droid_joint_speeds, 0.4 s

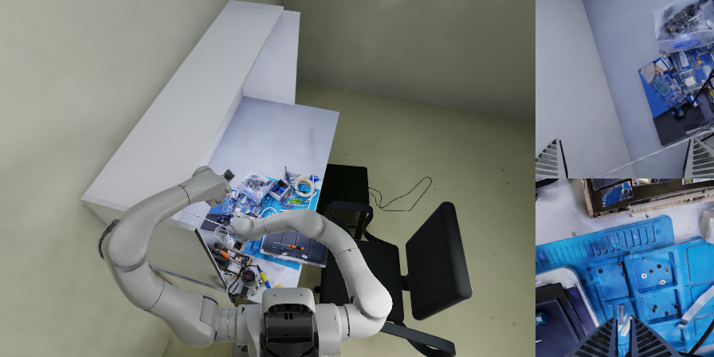R joints 41 16 -123 -73 10 -33 63, 475 112 32, 26 -17 -95, 54 84 0, 11. L joints -113 38 149 -120 -134 59 30, 521 285 392, 51 26 -82, -53 -66 -53, 119. Camera -142 31 1435, 57 1 -82, -2 -100 -3

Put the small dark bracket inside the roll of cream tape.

[-0.04, 0.02, -0.02, 0.03, -0.01, 0.00, -0.02, 0.90, 0.00, 0.00, 0.00, 0.00, 0.00, 0.00, 0.00, 0.01]
